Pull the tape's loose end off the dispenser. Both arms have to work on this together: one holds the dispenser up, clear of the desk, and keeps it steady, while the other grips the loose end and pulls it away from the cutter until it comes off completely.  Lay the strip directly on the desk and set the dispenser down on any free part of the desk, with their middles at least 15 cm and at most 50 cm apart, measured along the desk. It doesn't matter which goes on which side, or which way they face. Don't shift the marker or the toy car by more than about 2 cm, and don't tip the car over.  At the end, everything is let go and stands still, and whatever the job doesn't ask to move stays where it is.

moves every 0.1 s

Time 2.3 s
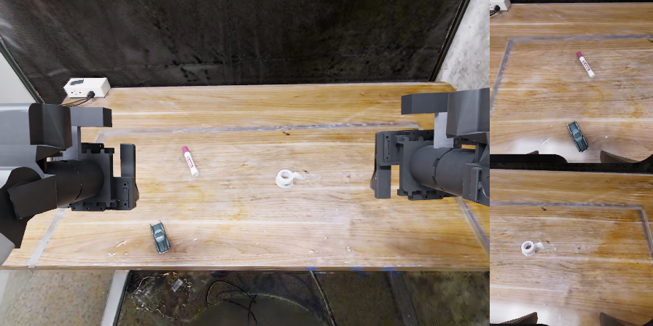C547 R570601332498565576600500503074 L447603331501568573600501498073

L512506507500504500500
L525511514500507500500
L535517519500510500500
L539522522499511500500
L537524523499511499500
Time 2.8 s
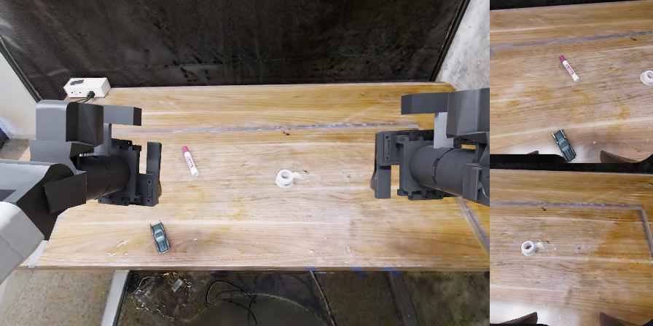C547 R570601332498565576600500503074 L456605335508568573599501488073

L536524523499510499500
L537525523499511499500
L539524522500512500500
L540522522500512499500
L540520523501512499500
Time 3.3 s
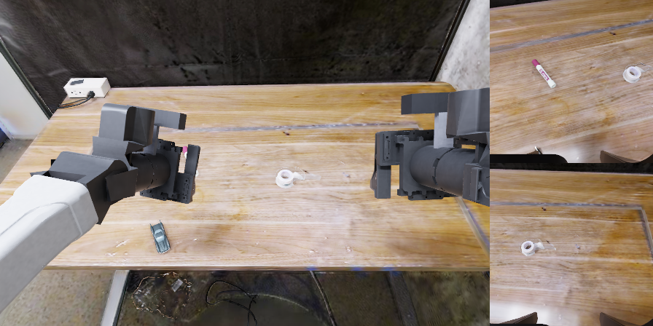C547 R570601332498565576600500503074 L469613343518569571597501475073

L540518524501513499500
L540516525502513499500
L542515525503514499500
L542516524503514500500
L542517523502514500500
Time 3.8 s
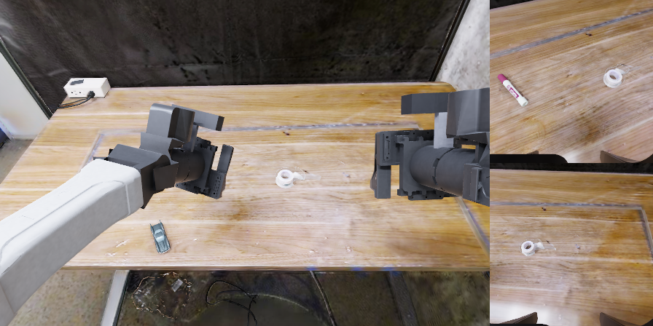C547 R570601332498565576600500503074 L485621353530568567591500459073

L542518523502514500500
L542518523501514500500
L541519522501514500500
L542520521501514499500
L542521520501515500500
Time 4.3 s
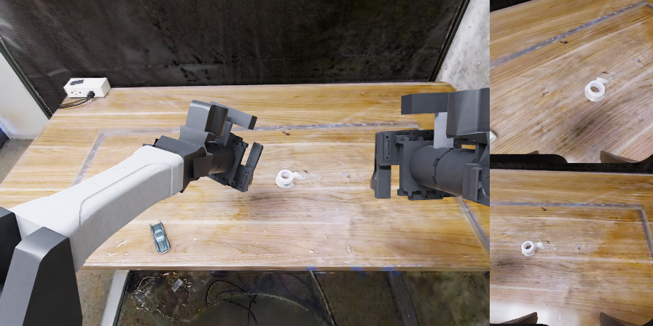C547 R570601332498565576600500503074 L500627362541567563584500446073

L541522519500515500500
L542523519500515500500
L541523518500515500500
L539524515500514500500
L529520509499511501500
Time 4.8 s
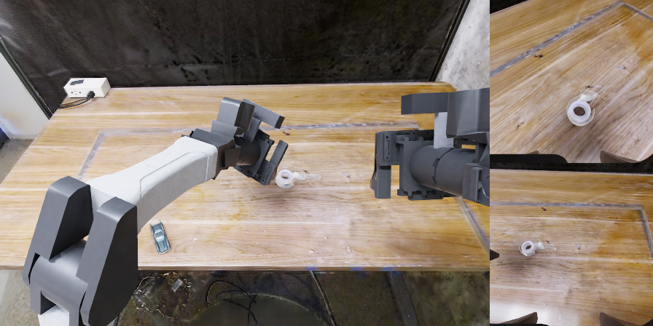C547 R570601332498565576600500503074 L515633371551565557575500434073

L525519505498510501500
L521518504498509501500
L520519504498508502500
L517523500496507502500
L514524497495507503500
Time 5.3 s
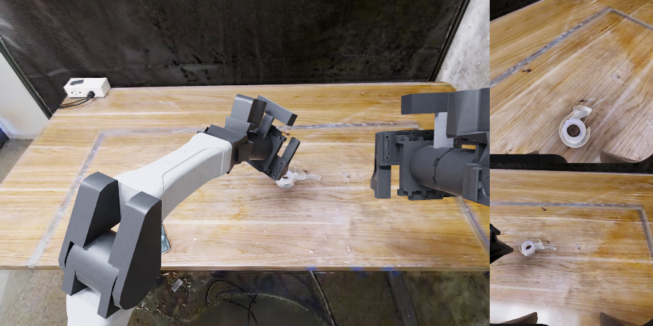C547 R570601332498565576600500503074 L522634376556562555570501428073

L512524495495506503500
L510522495495506503500
L510521495496505503500
L510521496496505503500
L510522495496505503500
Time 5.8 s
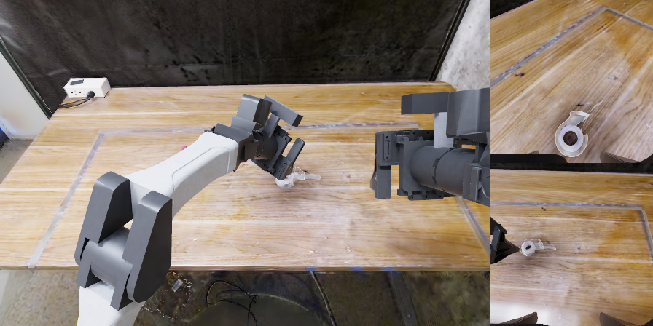C547 R570601332498565576600500503074 L526636378558562553567501426073

L507521494495504503500
L505521492495504503500
L503519492495503503500
L502519492495503503500
L502518493496503503500
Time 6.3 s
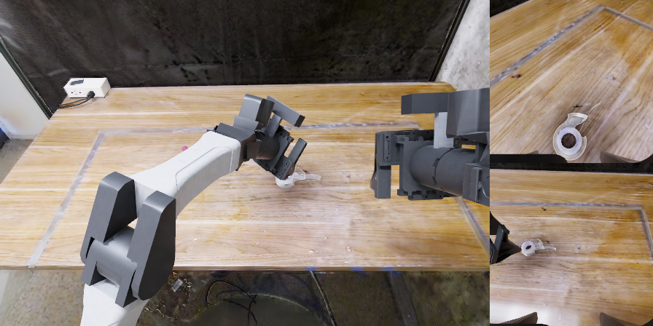C547 R570601332498565576600500503074 L527636378559563551566501425073

L502519493496503503500
L502518493496502503500
L502513494497501502500
L501505497
L500498500
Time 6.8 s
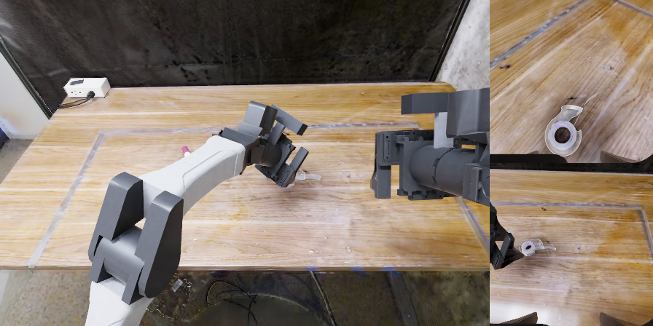C547 R570601332498565576600500503074 L527642376558566547564499423073

L499496502
L499496502
L499497502
L499497502
L499497502
L499497502
L499497501
L499497501
L500497501
L506505510
L511512517
L515517522
L511524515
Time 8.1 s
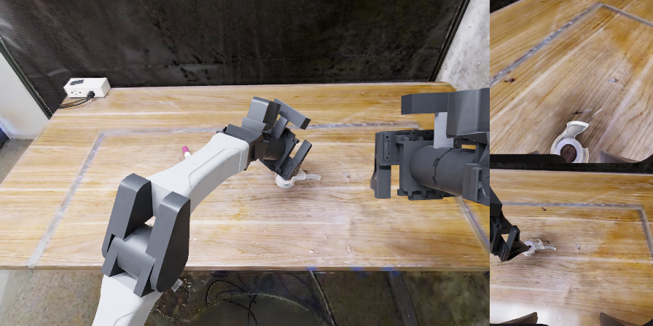C547 R570601332498565576600500503074 L530640381560563550564501423073

L505530505495500502500
L501531498495500503500
L501528497496500502500
L501524498497500502500
L501522498497500501500
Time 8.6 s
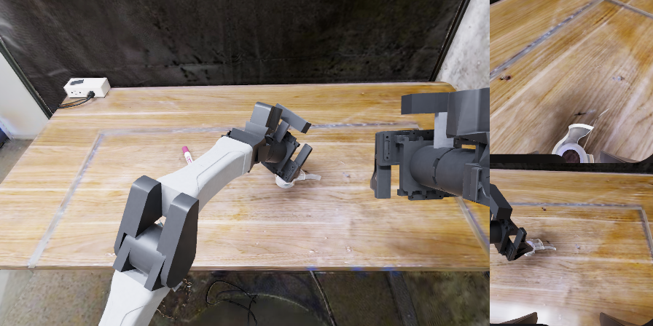C547 R570601332498565576600500503074 L532646383559564550564501423073

L501525498497500502500
L501527499497500502500
L502528499497500502500
L501524499497500501500
L502521499
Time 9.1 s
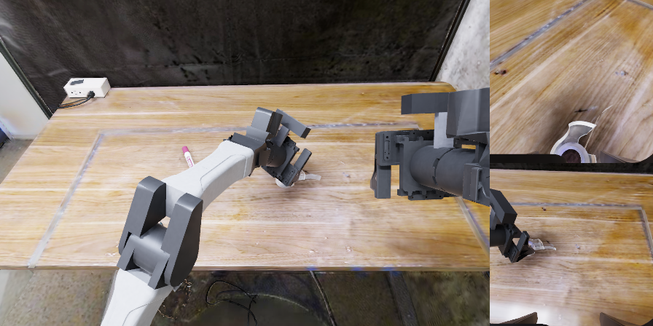C547 R570601332498565576600500503074 L532650383559565549564500423073

L502517499
L502515499
L501516498
L501517497497500501500
L501517497497500501500
